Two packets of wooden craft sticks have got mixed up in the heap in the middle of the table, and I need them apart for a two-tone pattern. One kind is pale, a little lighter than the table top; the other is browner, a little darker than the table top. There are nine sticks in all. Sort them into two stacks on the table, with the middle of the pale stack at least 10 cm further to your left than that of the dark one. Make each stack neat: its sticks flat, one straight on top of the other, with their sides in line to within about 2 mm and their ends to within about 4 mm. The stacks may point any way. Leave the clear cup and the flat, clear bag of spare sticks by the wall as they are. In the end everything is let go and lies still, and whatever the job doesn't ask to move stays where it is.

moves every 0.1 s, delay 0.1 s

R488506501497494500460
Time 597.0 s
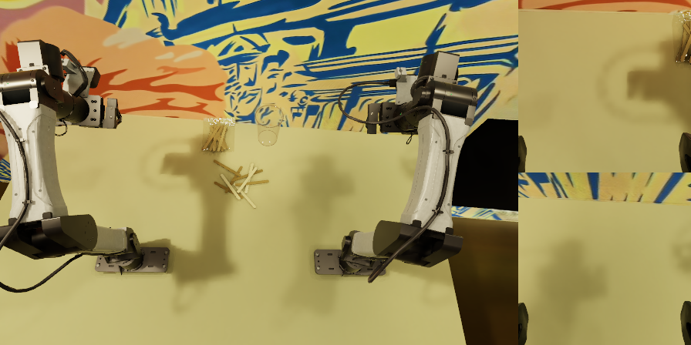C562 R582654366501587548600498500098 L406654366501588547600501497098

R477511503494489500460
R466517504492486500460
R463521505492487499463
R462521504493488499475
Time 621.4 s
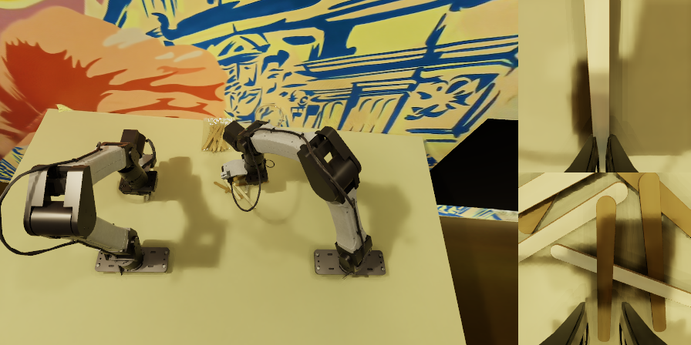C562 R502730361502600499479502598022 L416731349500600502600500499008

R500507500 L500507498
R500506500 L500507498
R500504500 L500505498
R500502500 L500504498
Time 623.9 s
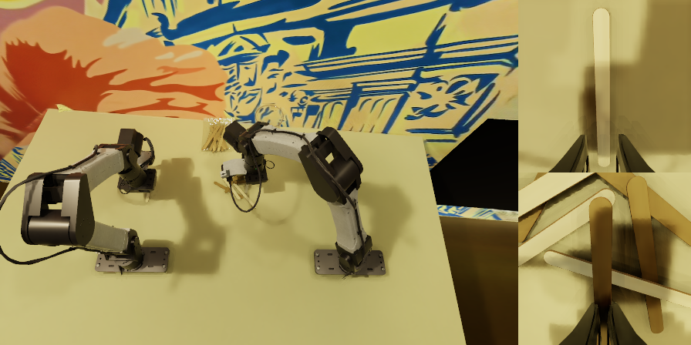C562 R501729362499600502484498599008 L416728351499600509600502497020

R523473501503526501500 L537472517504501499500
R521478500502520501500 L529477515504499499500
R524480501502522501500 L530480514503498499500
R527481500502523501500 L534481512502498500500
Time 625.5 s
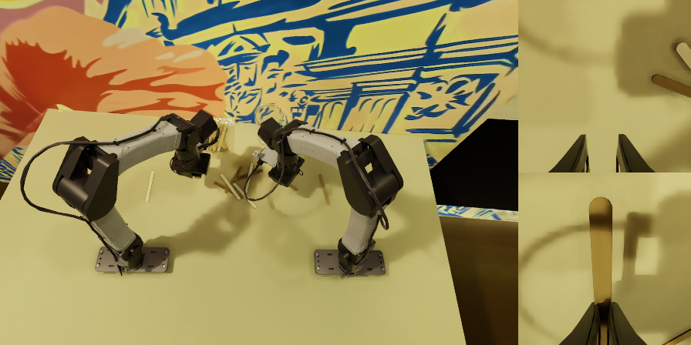C562 R527722357506600499559498580008 L457716358498600502599502487020

R523488498502519501500 L533485509
R523488498501520501500 L535485509502500498500
R525489496501522501500 L537483508500499499500
R522490497501519501500 L534485509
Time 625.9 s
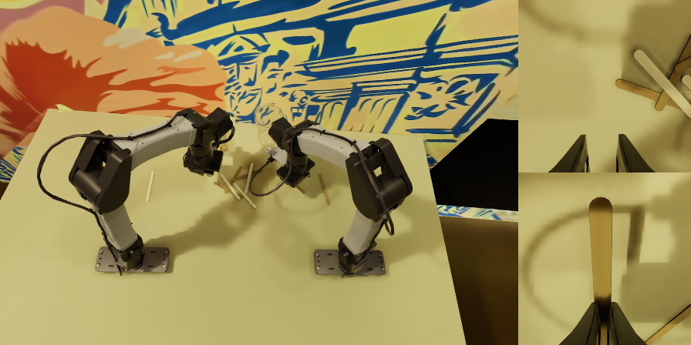C562 R535721355507600497574497567008 L467714360497600500599503484020

R523491497501520502500 L537485508501500497500
R526493497501522502500 L539483506
R522493497501518502500 L535485506501500497500
R521495498501519502500 L537487505500500498500
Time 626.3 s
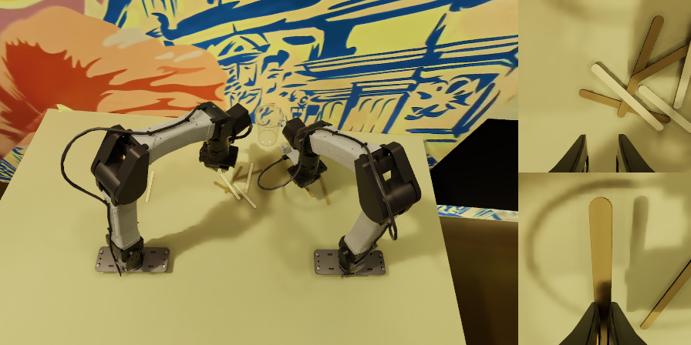C562 R542722354507600495585497553008 L476712362497600500598503483020

R520497498501519502500 L536487505499500498500
R519497498500518502500 L535489506
R515499500501517503500 L529496503501500497500
R512500502502516504500 L524500501
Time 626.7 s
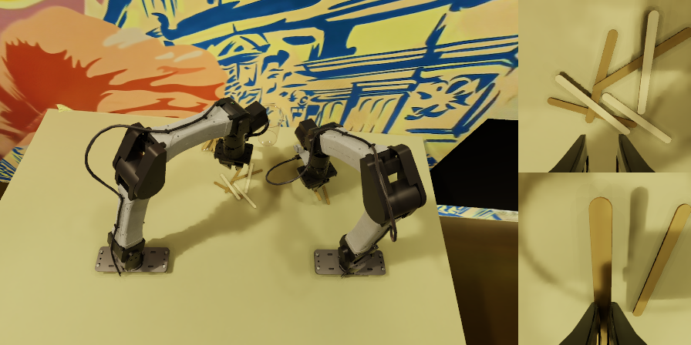C562 R549723353508599491593496536008 L487711364496600499598503481020

R510500502502515504500 L522503500
R508499503502513503500 L519502499
R506497503502510503500 L518499501502499497500
R505498503502507503500 L515497502502499497500
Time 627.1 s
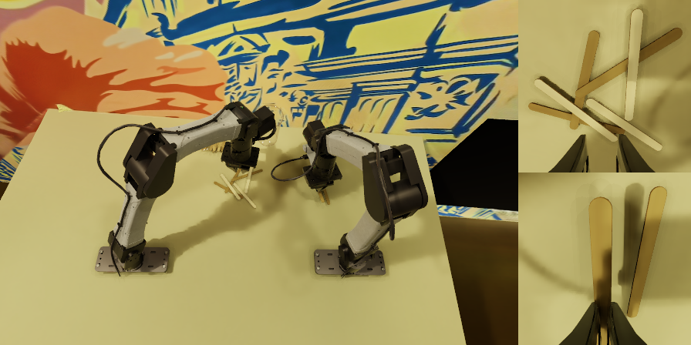C562 R553725353506599490597497524008 L490715363495600497598505481020

R504499503502505503500 L513498502502499497500
R503499503502503503500 L511499502502499497500
R503499502502503503500 L510501501502499497500
R504499502501502503500 L508502499
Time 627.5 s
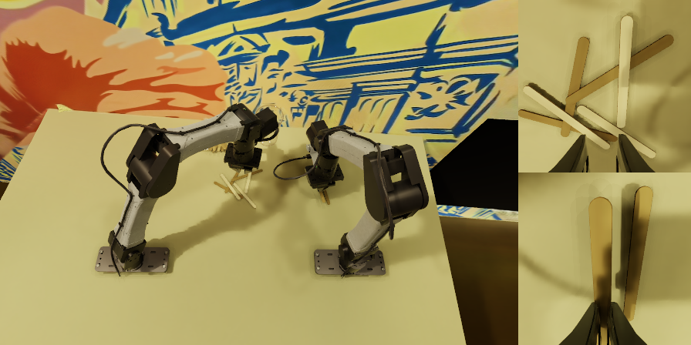C562 R554726353505599490598497521008 L492716364496600499598504482020

R503498502 L505502497
R501497502 L503502495
R500497502 L503500496
R500497502 L503500496
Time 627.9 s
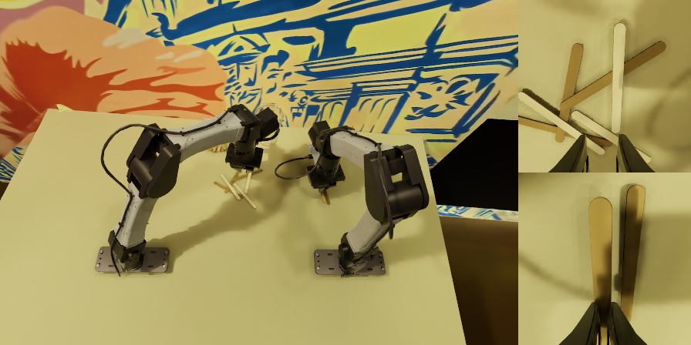C562 R555727353505599490598497519008 L493717364497600500598502482020

R500497502 L503500496
R500497502 L503500496
R499497502 L502500497
R499497501 L501500498
R499497501
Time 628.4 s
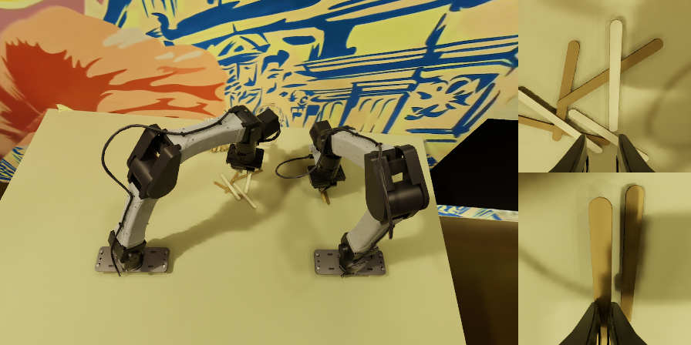C562 R555727353503599490598499519008 L494717363498600500598502482020

R500497502
R500497501
R500498501
hold
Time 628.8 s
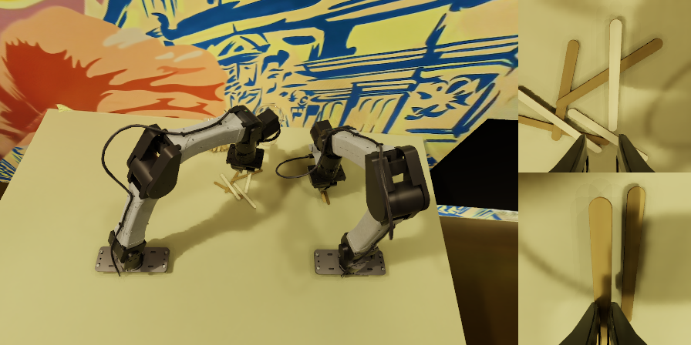C562 R555726354502600491598499519008 L494717363498600500598502482020

hold
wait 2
R503502501 L503508500500501500500
R507505501 L506517500500502500500
R510508501 L506524499
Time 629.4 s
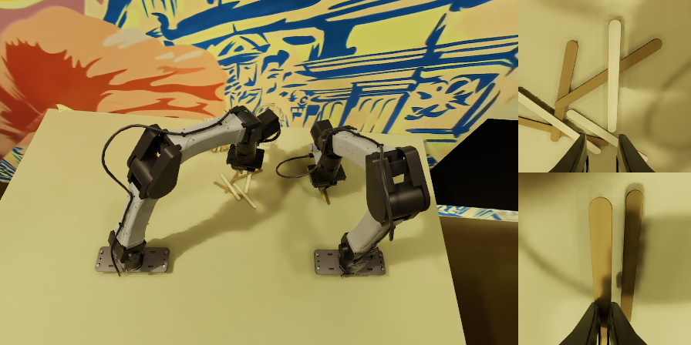C562 R555726354502600492598500519008 L494718363498600500598502482020

R510509499 L504525498
R509509499 L502521498
R506507498498499499500 L502512500
R505508498497499498500 L501510500
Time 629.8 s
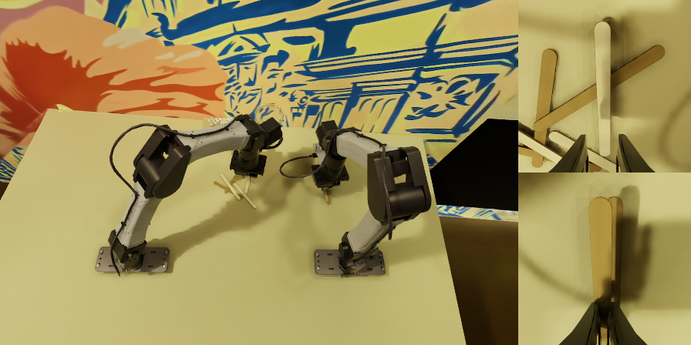C562 R558728355501600493598500518008 L496726363497600499598502481020

R504509497497499498500 L501510501
R505510497497499498500 L500511500
R506511496497500498500 L500511500
R506510496496500498500 L500508500
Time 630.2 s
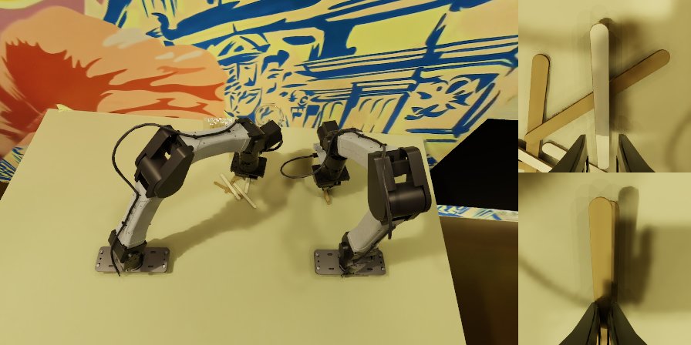C562 R558728356501600494598500519008 L496729363498600500598502481020

R505510496496500498500 L501507500
R504511496496499498500 L500508500
R503510496497499498500 L500508500
R503509495496500498500 L499506500
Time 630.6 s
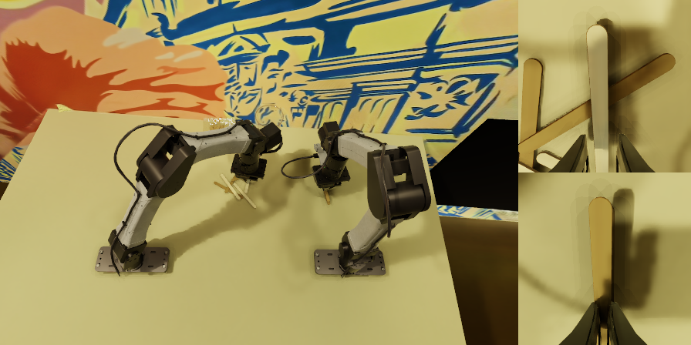C562 R559729356501600494598500519008 L496731363498600500598502481020

R503508495496500498500 L500503500
R503507496497500498500
R503507496497500498500
R503507496497500498500
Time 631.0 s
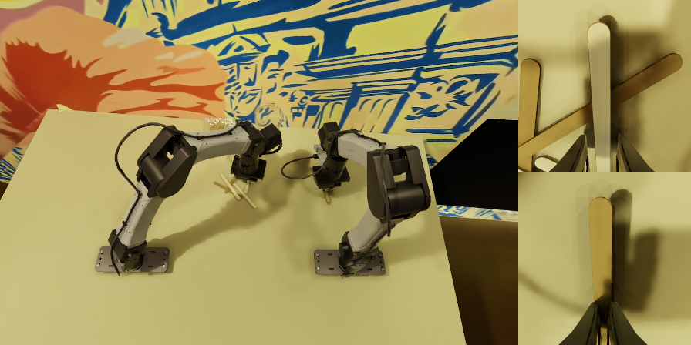C562 R559730355501600493598500519008 L496732363497600499598502481020

R502506497497500498500
R502503498
hold
hold
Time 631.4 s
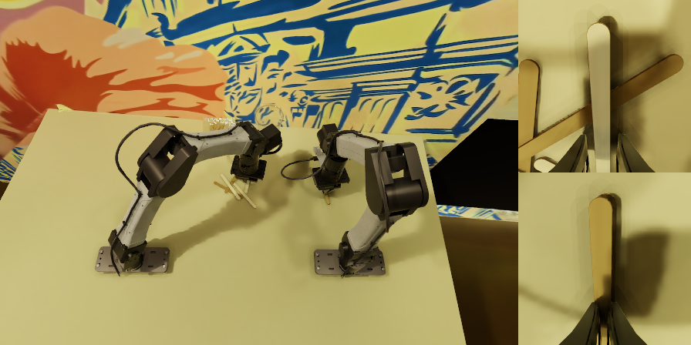C562 R559732354502600491598500519008 L496732363497600499598502481020

hold
R501500501500500500515 L500499501500500500487
R500500501500500500515 L501499501500500500487
R500499501501500500508 L501498502500500499494
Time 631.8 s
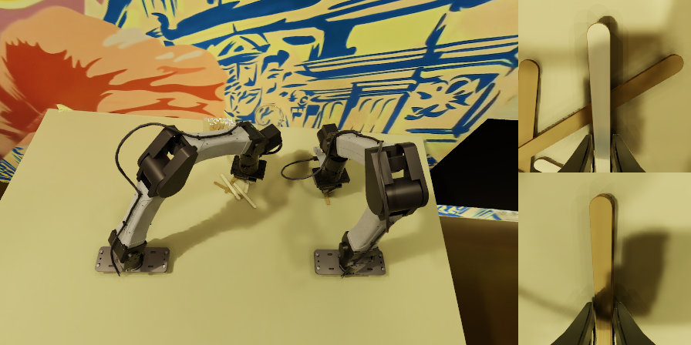C562 R559732354502600491598500519018 L496732363497600499598503481011

R500498502 L502496502
R499490507505500501500 L505487504502500497500
R497483512509500502500 L508479507504500495500
R496476516512500502500 L510471509506500493500
R496472519514500503500 L512463510507500491500
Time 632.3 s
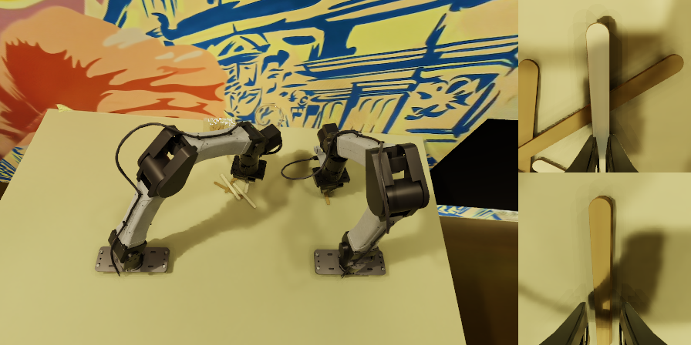C562 R559730355502600493598499519022 L496732363497600499598502481008

R491475517510491503500 L505461509507499491500
R485478514507483502500 L496460507506498492500
R476478513504476502500 L481464504504498495500
R468477510503472502500 L468472500501497497500
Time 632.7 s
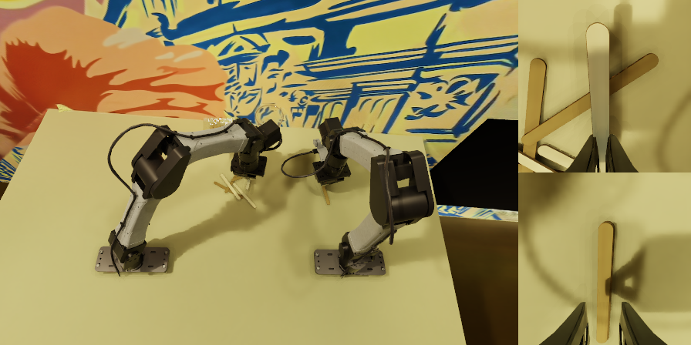C562 R557725359501600500596499526022 L497726363502600503598499481008

R464478511503471502500 L459478499500496499500
R462481510502471502500 L456480499500497499500
R462485508500471501500 L457481498501498498500
R462486508500471501500 L458482497501499498500
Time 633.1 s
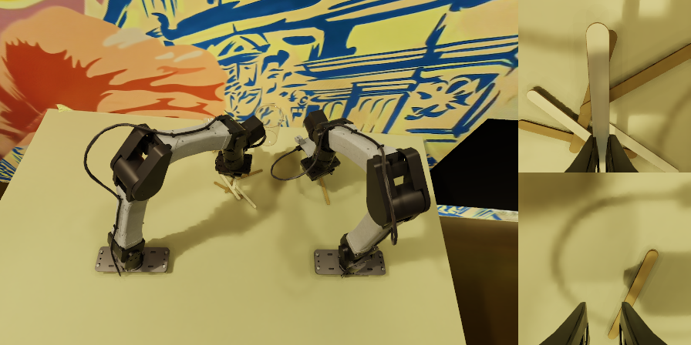C562 R547719361500600502585499553022 L484723362501600500599499486008

R462487508500470501500 L458484498501499498500
R462488508500470502500 L459487498501499498500
R461488507500470502500 L459488497501499499500
R461489506500471502500 L459489496
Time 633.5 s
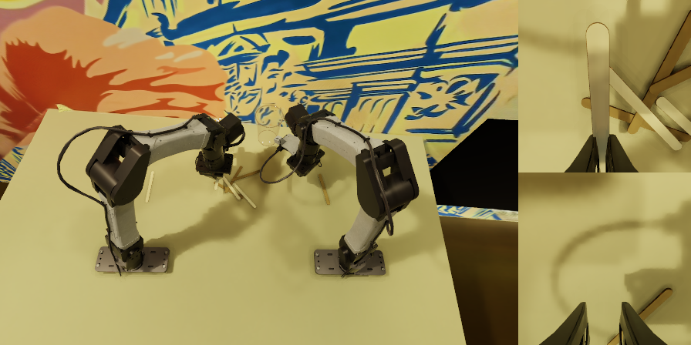C562 R535716364501600500563499578022 L468721360499600498600500491008

R460488506500470502500 L459489497502500498500
R460488506500470502500 L458489497501500498500
R459488506500470502500 L458490497501500499500
R459489505500470501500 L459491496501500499500
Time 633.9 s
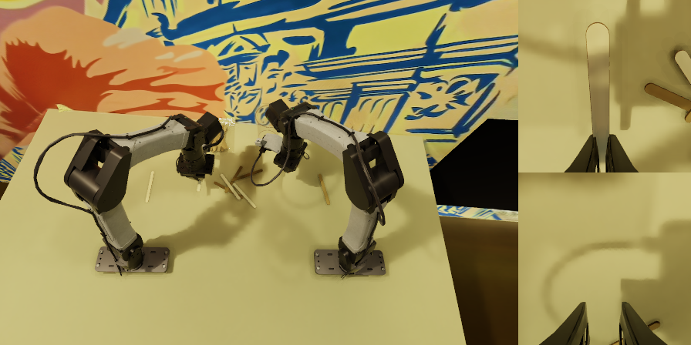C562 R524714366501600500538500593022 L455720358499600497600501495008

R460489504500470501500 L458492494501500499500
R460489504500470501500 L458492493500501500500
R461489505500470501500 L457493493500501500500
R460490505500470501500 L458494493500501500500
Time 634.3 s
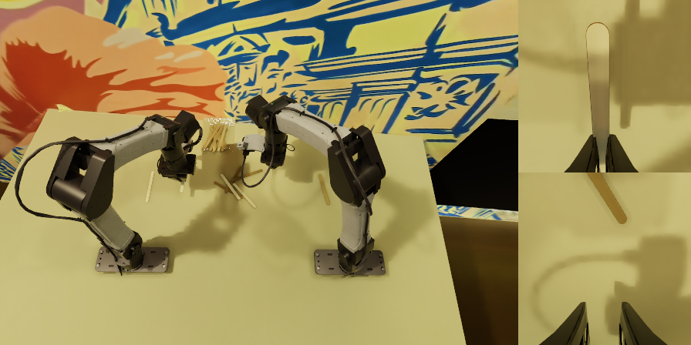C562 R514711367502600499513501599022 L443720357499600495600501498008

R461495504500470501500 L458497493
R464499503500472501500 L462499494501502500500
R473500501500478501500 L471499495
R480504499500480501500 L477501496501503500500
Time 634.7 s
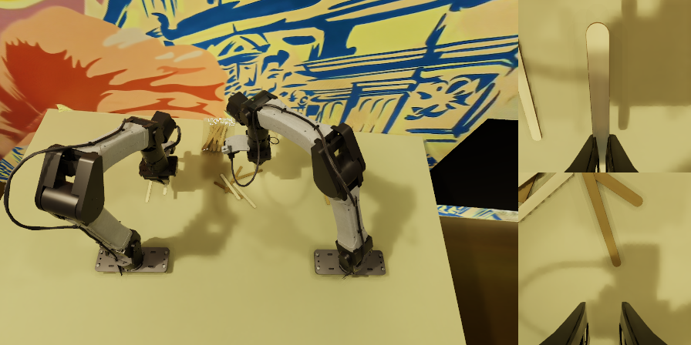C562 R503711369502600499486501599022 L431721355499600493600501501008

R485507498500483501500 L481503498502503500500
R486508497500484501500 L482503499503503500500
R487508497500486501500 L484502499502503500500
R487507498500487501500 L486501499502502500500
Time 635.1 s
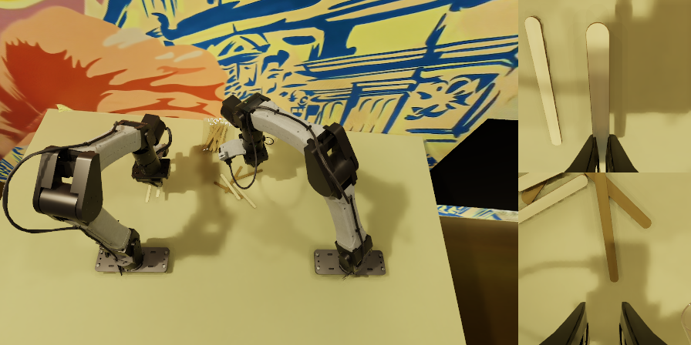C562 R500714369503600498469502595022 L425724354500600491600500500008

R490505498500491501500 L490499500503502500500
R491506498500494501500 L491500499502502500500
R491506498500496501500 L491501499
R492507496500497501500 L490502500
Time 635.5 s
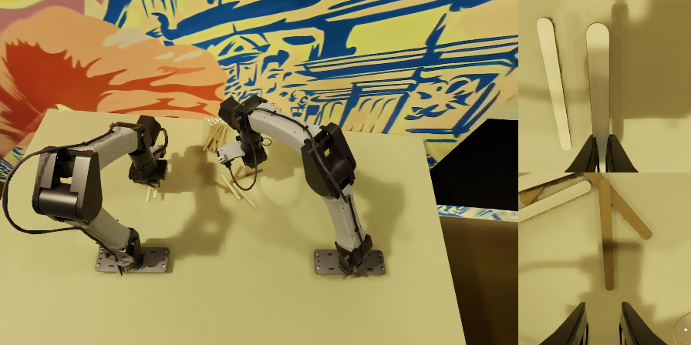C562 R499715369503600499464502593022 L423725354500600492600500499008

R493509495 L490503499
R495509494 L492502499
R496507494 L494500498
R496505494 L495499498
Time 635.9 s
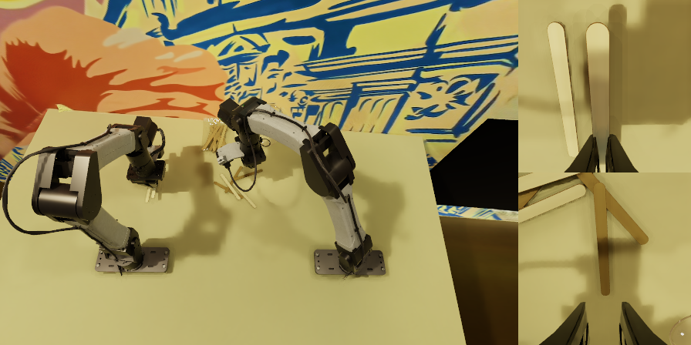C562 R498716369502600500463501593022 L422726354500600493600500499008

R496505494 L495499498
R496505494 L495499498
R496504494 L496499498
R497503495 L497499499
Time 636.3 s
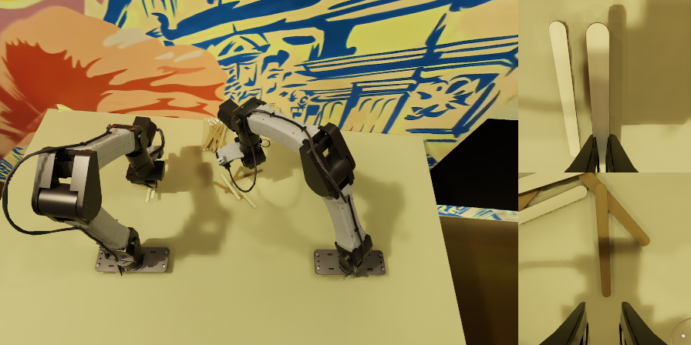C562 R498717369502600500463501593022 L421726354500600493600500499008

R498503497 L498498500
R499502499 L498498501
L499497501
L499498501
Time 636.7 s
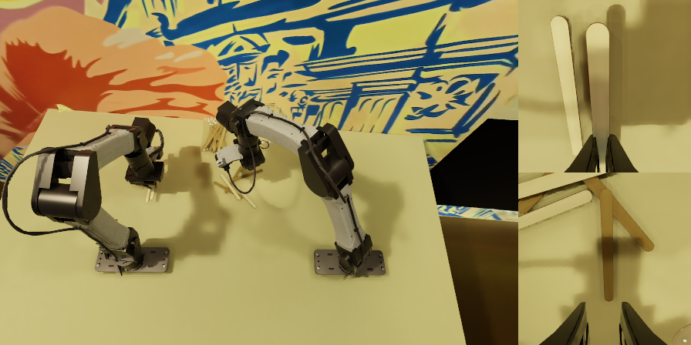C562 R497718368503600499462502592022 L421726353500600493600500498008

hold
hold
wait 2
R497505499 L497501500
R495511499500499501500 L495503500
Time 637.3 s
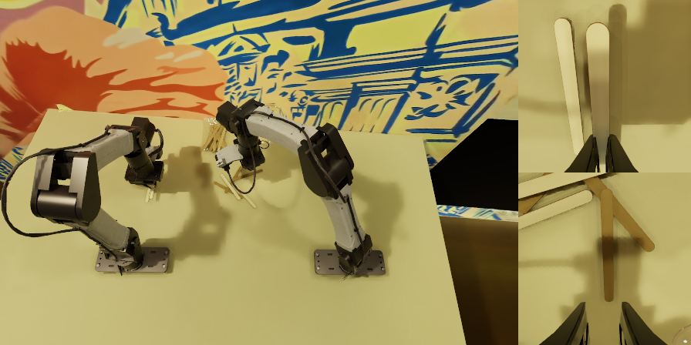C562 R497718368502600499462502592022 L420726354500600493600500498008

R494521497499498500500 L492506500
R495525495 L491507500
R497520495 L492506499
R498516497 L494507498
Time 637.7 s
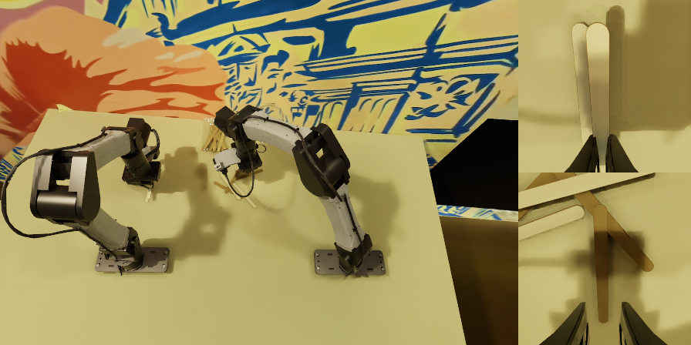C562 R495725368502600499460502592022 L417727354500600495600500499008

R498513498 L495508498
R499514498 L496508498
R500511497 L497507498
R500509497 L498508497497501500500
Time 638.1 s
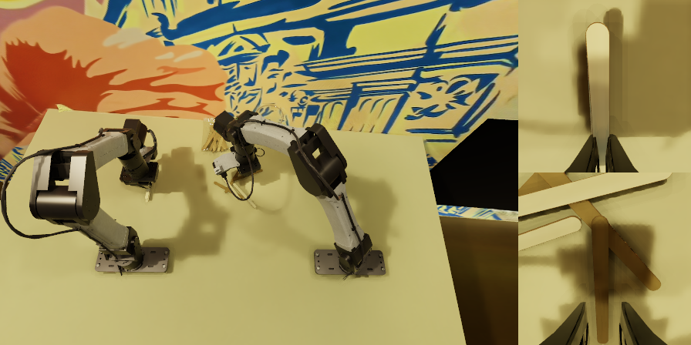C562 R494729368502600499460502591022 L416728354500600496600500499008

R500508498 L499509497497501500500
R500509498 L499510496496500500500
R501508498 L499509497496500500500
R501508498 L499509497497500500500
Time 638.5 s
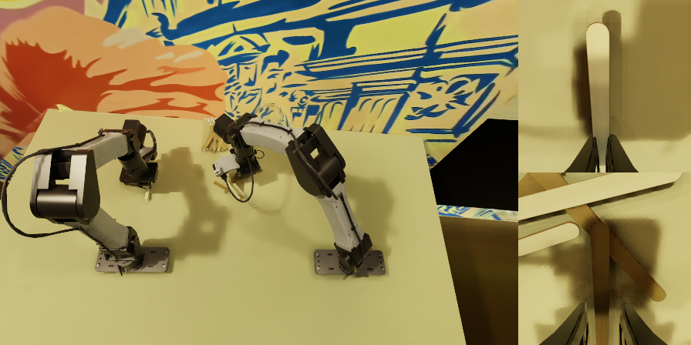C562 R494731368502600499460501591022 L415729354500600496600500499008

R501508498 L500509497
R501506498 L500508496497500500500
R501504498 L500507496497500500500
R501502498 L500506497497500500500
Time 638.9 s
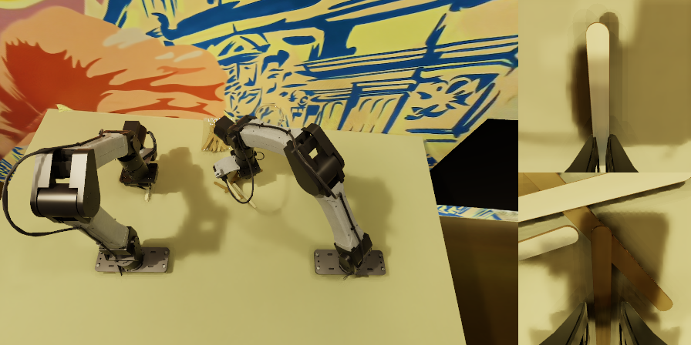C562 R494733368502600499460501591022 L415730354500600496600500499008

R500501498 L500506497497500500500
L500505497497500500500
L500505497497500500500
L501504498
L501502499
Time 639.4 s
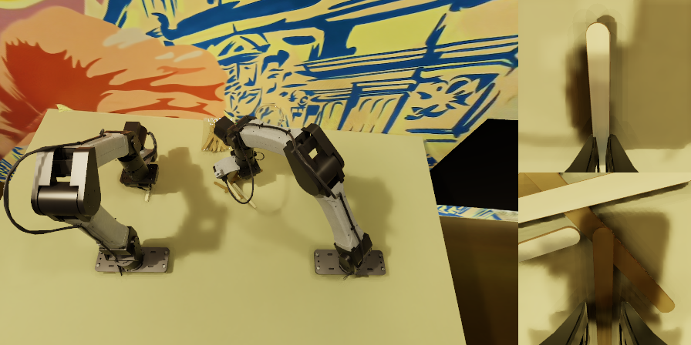C562 R494733368502600499459502591022 L415731354500600495600500499008

hold
hold
hold
R500500500500500500485 L500500500500500500513
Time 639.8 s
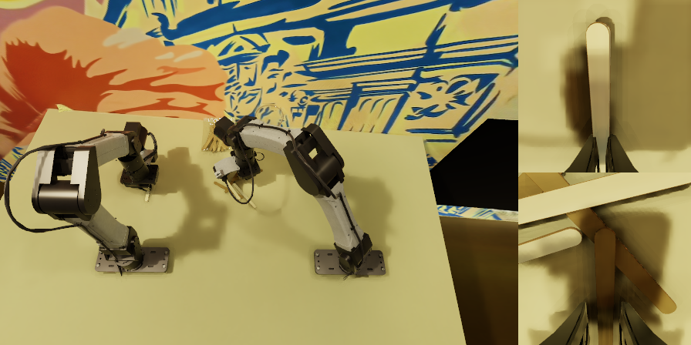C562 R494733367502600499459502591022 L415731354500600494600500499008

R500500500500500500485 L500500501500500500513
R500499501500500500493 L500499501500500500508
R499497501 L500498502
R496489504503500503500 L500490508505500500500
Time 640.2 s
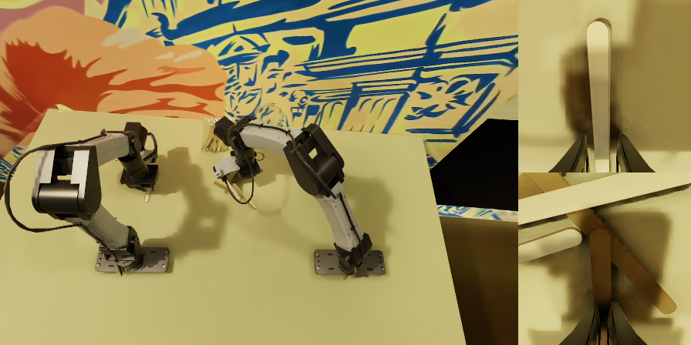C562 R494733367502600499459502591008 L415732353500600493600500499021

R493480507505500505500 L500483513509500500500
R491472509506500506500 L500476517512500500500
R489464510507500508500 L500471520514500500500
R495462509507508507500 L500477516511500500500
R501461508507516506500 L500483513508500500500
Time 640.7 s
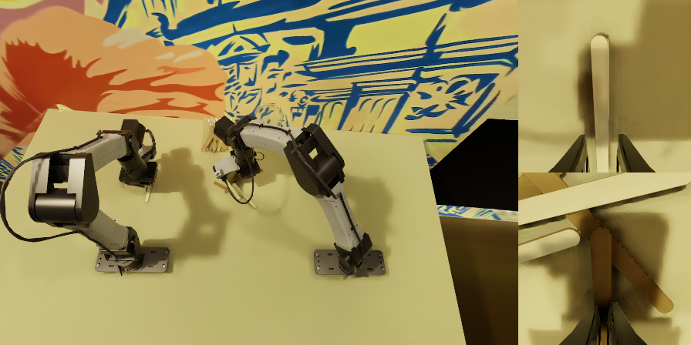C562 R494732368501600500460501592008 L415728356500600501600500499021

R512464505506523504500 L500488510505500500500
R522469501505526502500 L500489510505500500500
R529473500504528501500 L500489510505500500500
R533475502504529500500 L500489510505500500500
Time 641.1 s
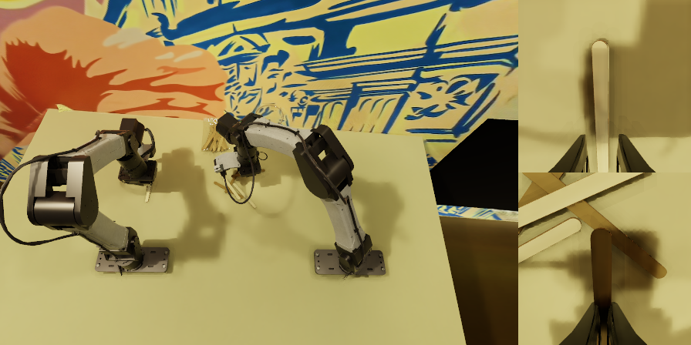C562 R496726366499600502477498597008 L415727356500600503600500499021

R535476504504530500500 L500490508504500500500
R535478503504530500500 L500494505
R535480501504530500500 L512491502500493500500
R535481501504530499500 L523487501498486499500
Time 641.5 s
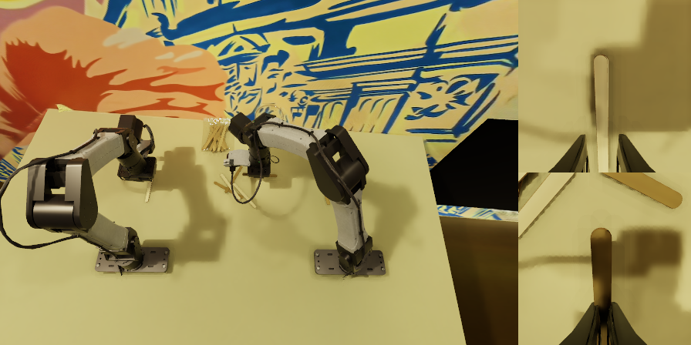C562 R506724364501600500504500600008 L415724359500600506600500499021

R532482502505527499500 L534483504499481499500
R528483503505524500500 L539484505500479499500
R526484503505522500500 L540486504499478499500
R519484505505516500500 L526493502498482500500
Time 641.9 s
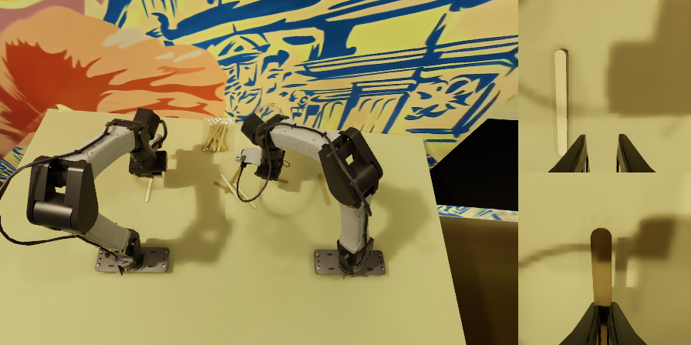C562 R515723361503600499529500596008 L426718360500600506599500510021

R518485505505515500500 L527497502497482500500
R520485504505516500500 L531499500496481501500
R525485503504518500500 L540497501496481500500
R519485506505514500500 L527499502497484500500
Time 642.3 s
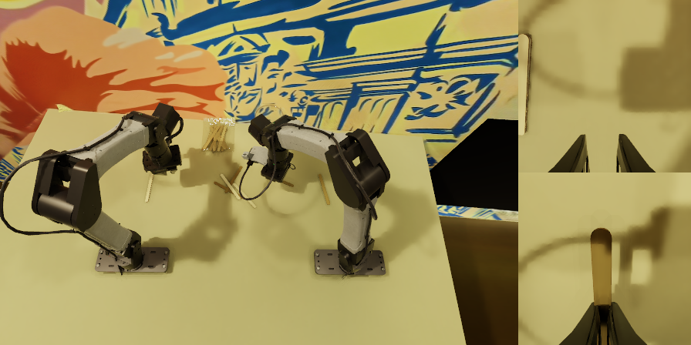C562 R519723360504600498542500591008 L437714361499600504597500525021

R519485505505515500500 L527499502497483500500
R521486503504516500500 L531499500496482500500
R525486502504518500500 L541498501496482500500
R519486504505514500500 L529501500496485500500
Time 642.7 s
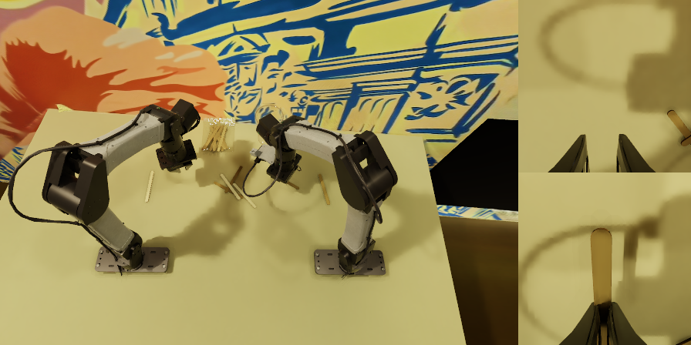C562 R525722359504600497555500584008 L448711362499600503593499537021

R518487503504514500500 L529501500496484500500
R520487501504516500500 L533500499495483500500
R524487501504518500500 L543498501496482499500
R519487503504514500500 L531502499496485499500
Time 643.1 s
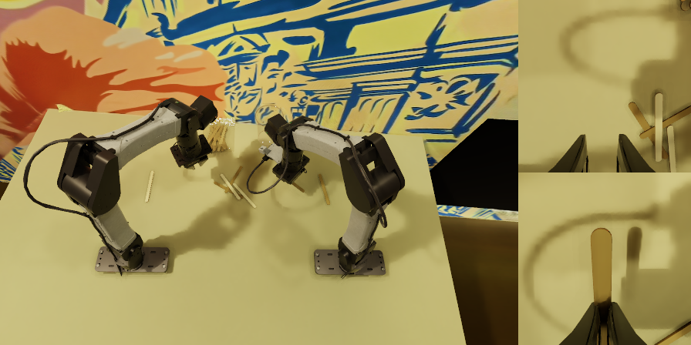C562 R530722358504600496566500575008 L459708363499600502587499549021

R519487502504515500500 L530510498496489500500
R522489501504517499500 L533516496496493501500
R524488500504518500500 L537519496496496501500
R527489500504521500500 L527527494496497501500
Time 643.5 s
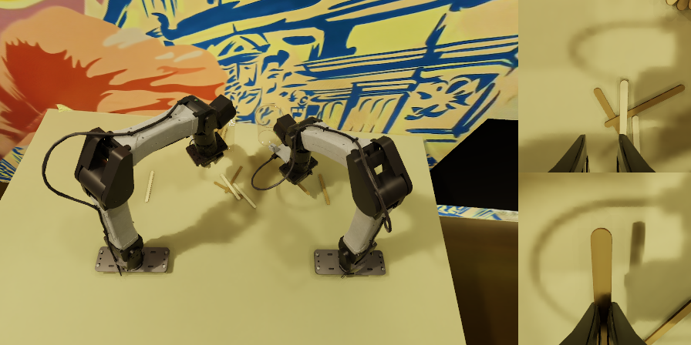C562 R535722357504600495576500565008 L469708364500600502583499556021

R531491500503524500500 L515532495497497501500
R532496500503526500500 L507527495496497501500
R530498501503525500500 L499523490494498503500
R521497501503519501500 L497520489494499503500
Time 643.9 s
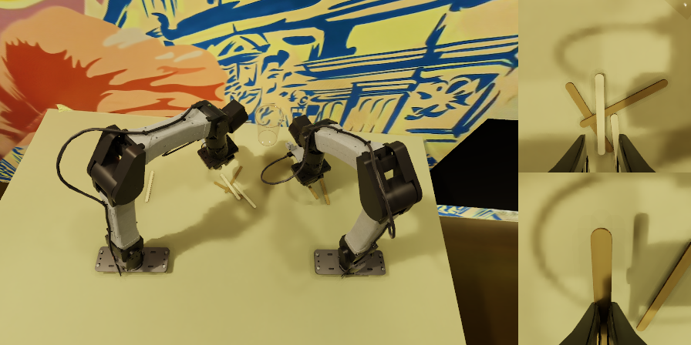C562 R544722355505600493589499546008 L476712365502600504581496558021

R516497505504517501500 L497519489494499503500
R513497506504515502500 L497519489494499503500
R513498506504514501500 L497518490495499503500
R511498506504513501500 L498515491496500503500
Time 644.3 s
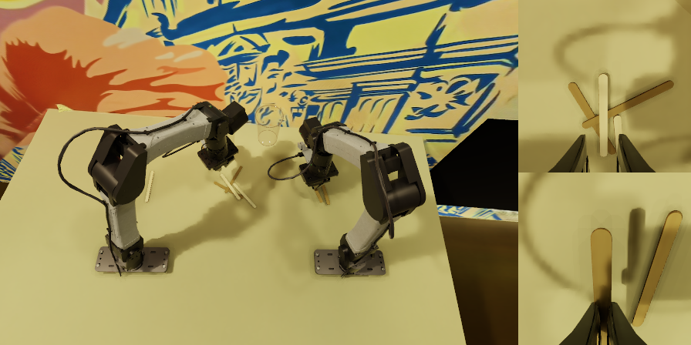C562 R550725355504600491596499529008 L475714364500600501581499559021

R510497506504511501500 L500509495497500501500
R509497506504508501500 L500504498
R509498506504505500500
R509499506504503500500
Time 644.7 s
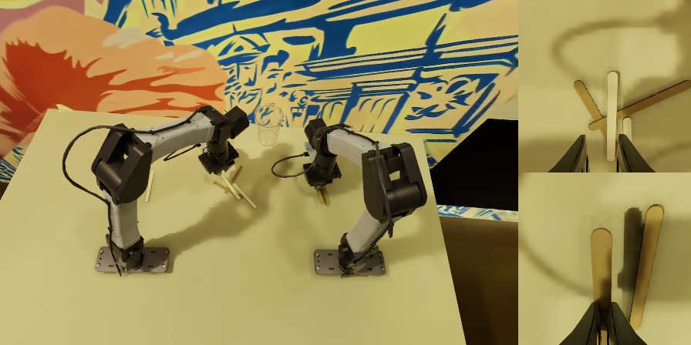C562 R552726355503600491598499522008 L475717362499600499581502559021

R508498505504502500500
R507496505503502500500
R505495505503501500500
R505494506503501500500
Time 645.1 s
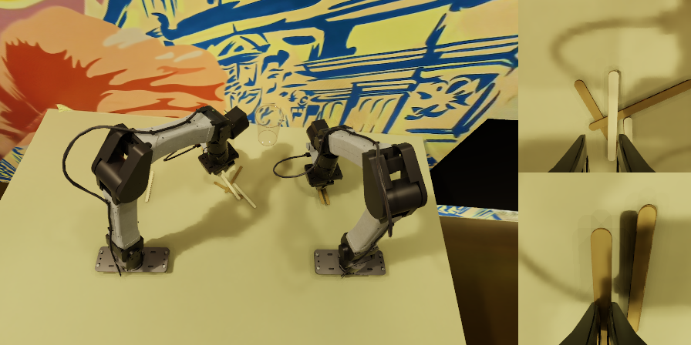C562 R553727355502600492598499520008 L475717362499600498581502559021

R504494505503501500500
R504494505503501500500
R503494505503500500500
R502494505503500500500
